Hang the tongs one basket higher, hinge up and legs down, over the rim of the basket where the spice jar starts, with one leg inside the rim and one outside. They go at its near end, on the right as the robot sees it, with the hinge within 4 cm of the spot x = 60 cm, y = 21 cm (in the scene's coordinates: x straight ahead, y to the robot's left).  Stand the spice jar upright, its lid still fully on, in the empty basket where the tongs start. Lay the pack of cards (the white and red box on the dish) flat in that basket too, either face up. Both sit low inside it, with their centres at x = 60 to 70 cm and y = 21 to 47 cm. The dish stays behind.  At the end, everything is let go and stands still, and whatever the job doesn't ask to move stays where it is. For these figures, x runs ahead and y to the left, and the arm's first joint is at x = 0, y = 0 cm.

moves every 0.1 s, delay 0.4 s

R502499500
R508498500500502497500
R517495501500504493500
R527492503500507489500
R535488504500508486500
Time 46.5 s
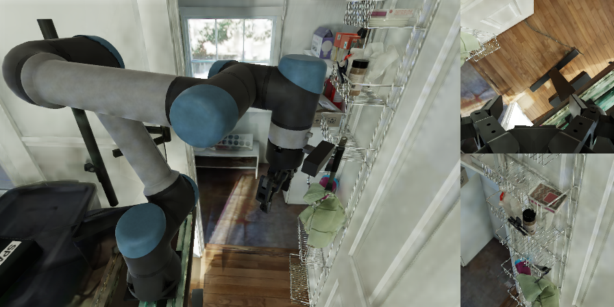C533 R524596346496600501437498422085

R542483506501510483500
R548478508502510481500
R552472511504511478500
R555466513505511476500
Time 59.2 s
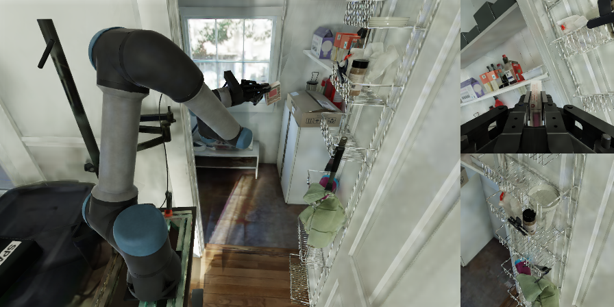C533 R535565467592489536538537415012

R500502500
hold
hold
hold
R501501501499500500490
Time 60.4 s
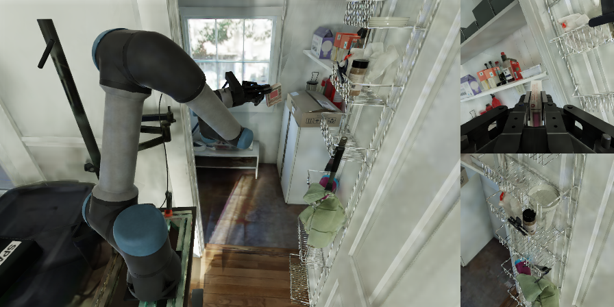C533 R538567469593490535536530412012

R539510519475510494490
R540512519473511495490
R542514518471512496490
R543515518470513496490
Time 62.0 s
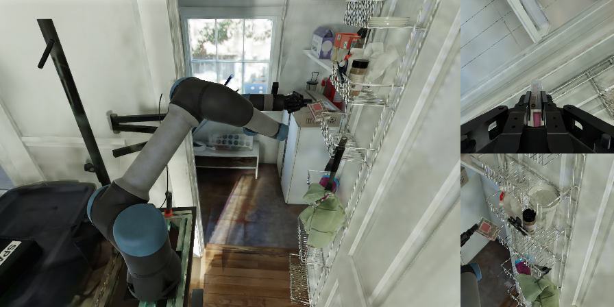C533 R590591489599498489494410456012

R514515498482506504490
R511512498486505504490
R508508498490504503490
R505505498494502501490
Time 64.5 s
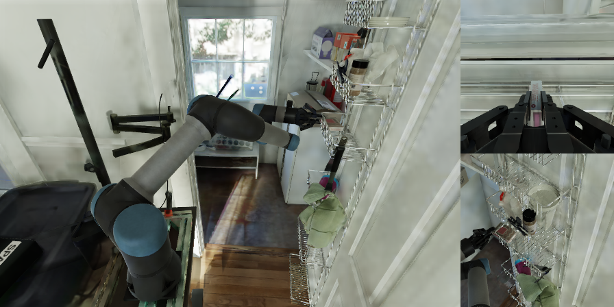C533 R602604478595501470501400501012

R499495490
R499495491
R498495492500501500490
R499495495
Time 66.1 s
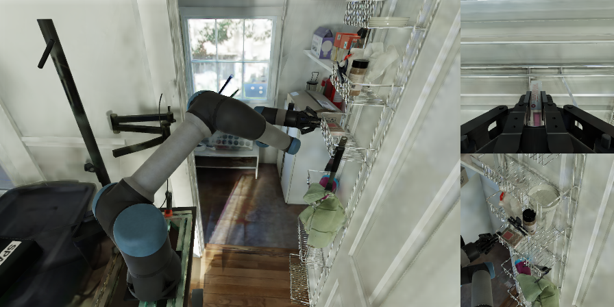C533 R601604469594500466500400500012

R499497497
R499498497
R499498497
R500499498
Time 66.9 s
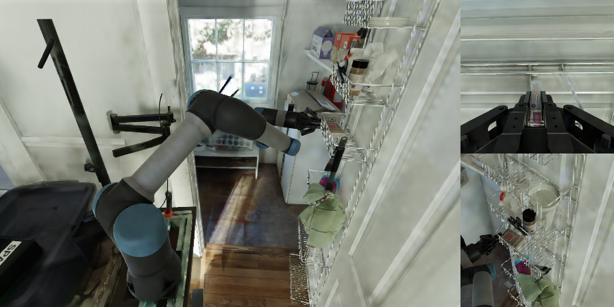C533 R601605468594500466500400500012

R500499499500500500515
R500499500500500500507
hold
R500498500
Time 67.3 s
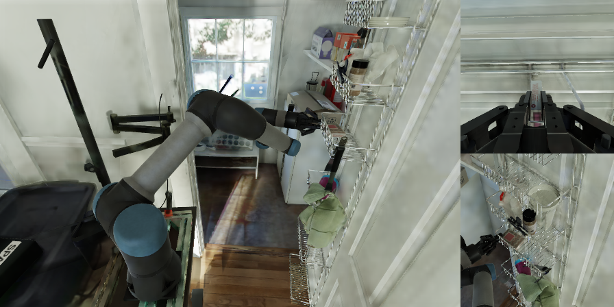C533 R601605467594500466500400500020

hold
hold
hold
hold
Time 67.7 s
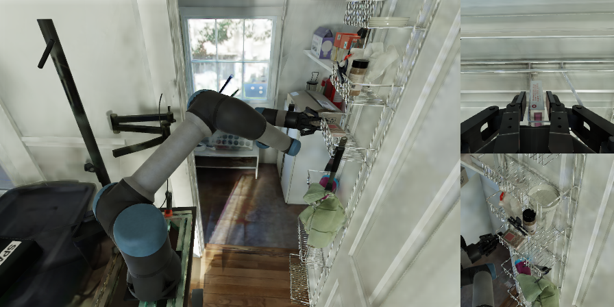C533 R601605467594500465500400500027

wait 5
R491499503501499500500
R468498511504497500500
R437495518508495500500
R408492521512493499500
R392490516513492499500
R387489507514492499500
R395489497513493499500
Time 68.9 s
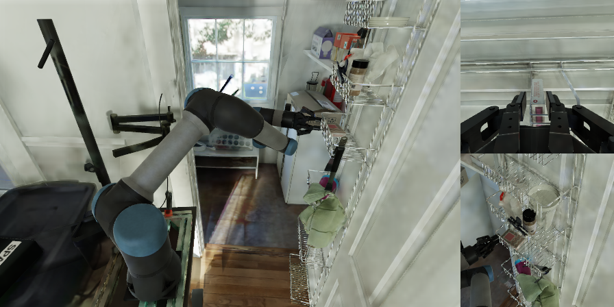C533 R591605471595502468500400496027

R414490491511494499500
R444493490507496499500
R475496494503499500500
R494497497
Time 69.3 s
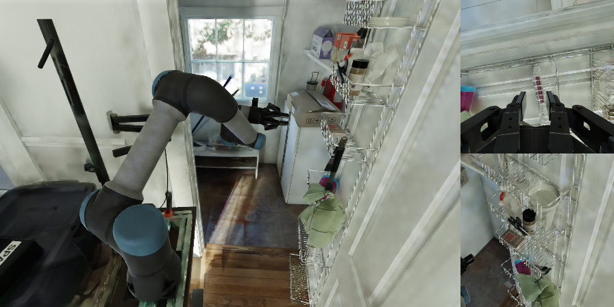C533 R552602475598505479501402480027

R500498499
R500498499
R500498499
R500498499
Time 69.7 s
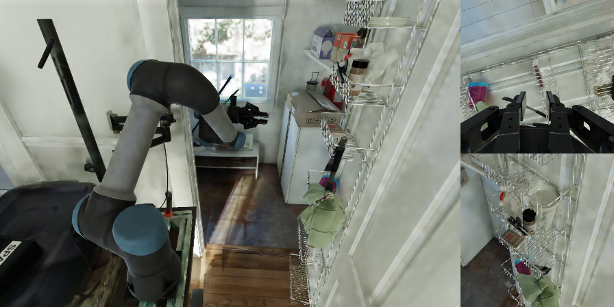C533 R538601473598506482501403475027

hold
hold
hold
R501498499501500500500
R504495500503500500500
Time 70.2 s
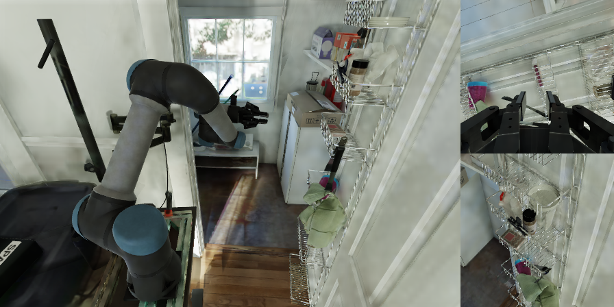C533 R538600473598506482501403474027

R509489501505500500500
R515483502508501500500
R520476501510501500500
R524471501513502500500
R528467499515502500500
R531463498517503500500
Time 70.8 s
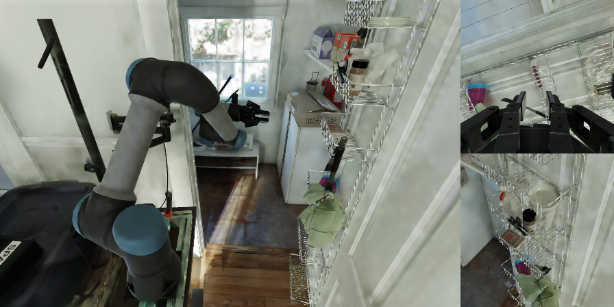C533 R541597473598507482501405469027

R532459495518503500500
R533456492520504500500
R533454488522505500500
R533453485523505500500
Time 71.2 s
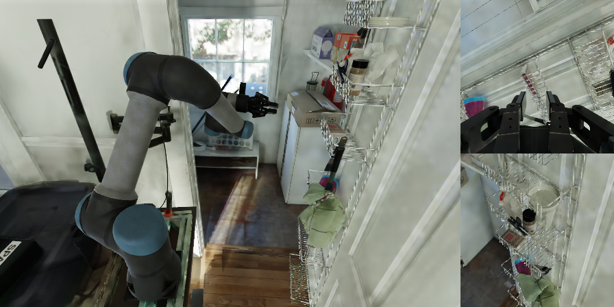C533 R550586473598510480499412453027

R532452481523506501500
R530453478523506501500
R528453474524508501500
R525454471524508500500
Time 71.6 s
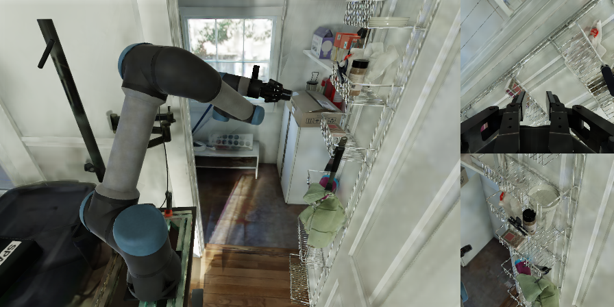C533 R561570469596515478496427432027

R521456469523509501500
R517458467522509501500
R514461467522509501500
R511463466521509500500
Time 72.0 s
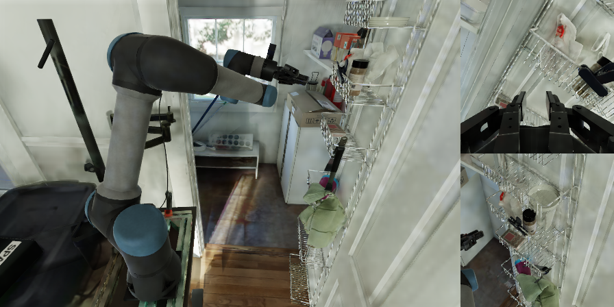C533 R571554460594523475489449414027

R508467467519509500500
R504471469517509500500
R502475472516508500500
R501479476513507500500
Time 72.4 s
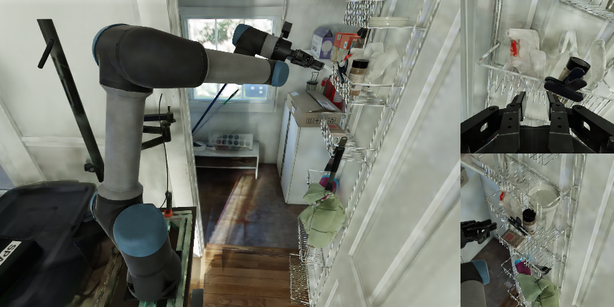C533 R577540448591531472479474406027

R500483480511506500500
R500487485508505500500
R500492491505503500500
R501496496
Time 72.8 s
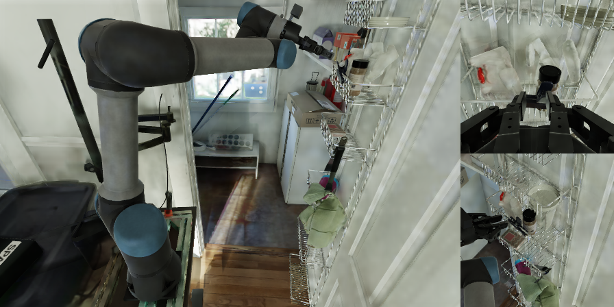C533 R577530437588537469469493405027

hold
hold
hold
hold
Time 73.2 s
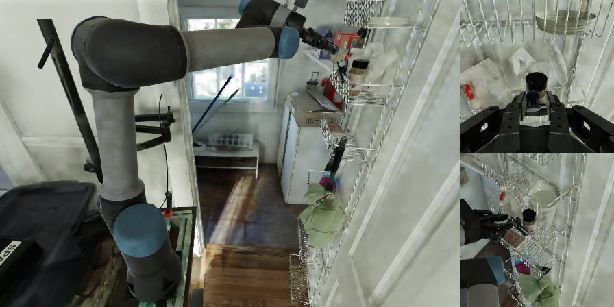C533 R577527433586539467465499406027

R505502498500500500537
R509505497500500500537
R513507496500500500536
R514510496500500500523
R514511496500500501511
R514511497
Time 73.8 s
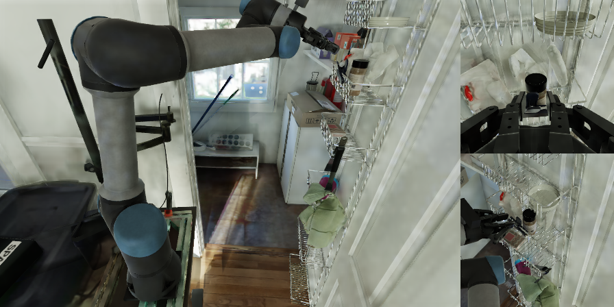C533 R578527433586539468465500406041

R514511497
R515511497
R515511496
R515511497
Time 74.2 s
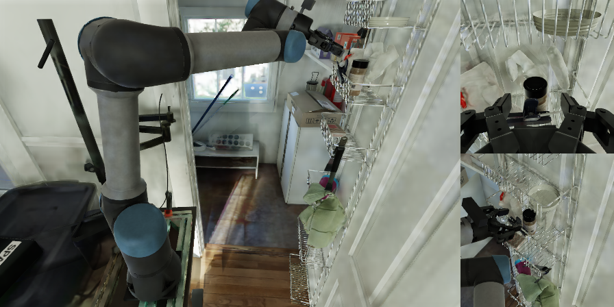C533 R583529431586539468465501406064

R515511496
R515511496
R515511496
R514511497
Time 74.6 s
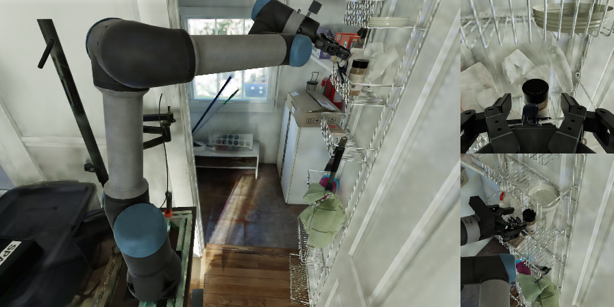C533 R588531429586539468465501406064

R513510497
R511508497
R509507498
R507506499
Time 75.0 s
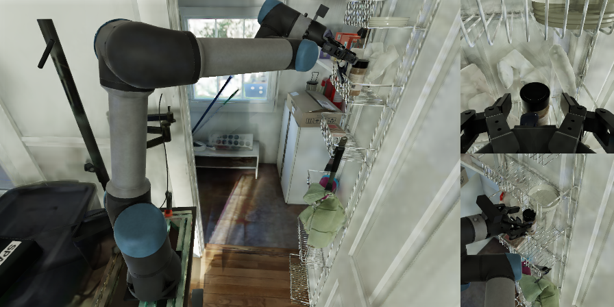C533 R592533427586539468465501406064

R505505500
R504504501
R503504501499500500460
R502504501499500500460
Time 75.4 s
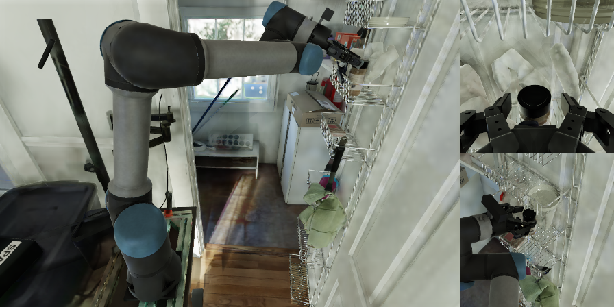C533 R595535426586539468465500406064

R501504501499500500460
R501504501500500501460
R501504501500500501460
R501504501500500501460
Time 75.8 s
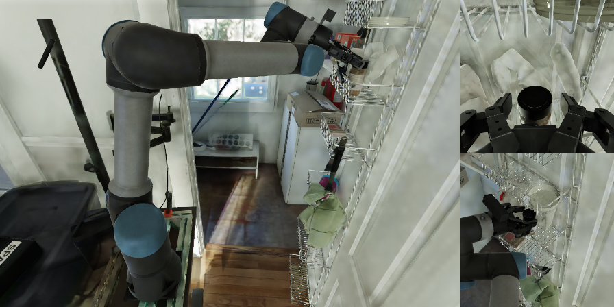C533 R596535426586539468465500406047

R501504501499500500460
R501504501
R501504501
R500504501
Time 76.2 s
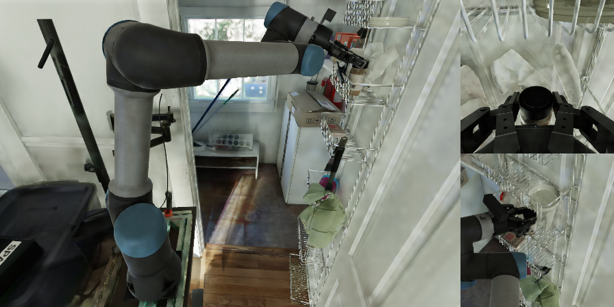C533 R596535426586539468465501406041

R500504501
R499499501
R499493501499500499490
R498488502
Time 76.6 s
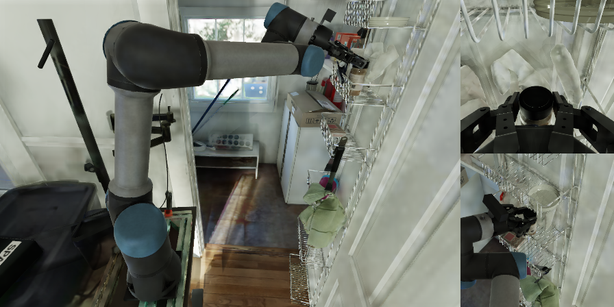C533 R596535426586539468465500406041

R497484502499500498490
R497483502499500498490
R496482501
R496482500500498497490
R495482499500497497490
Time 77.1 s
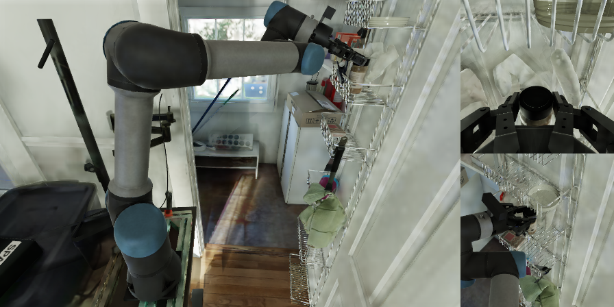C533 R596532427587538467465500406041

R494481497499495496490
R494481496499494496490
R493482495499494496490
R492484494500495497490
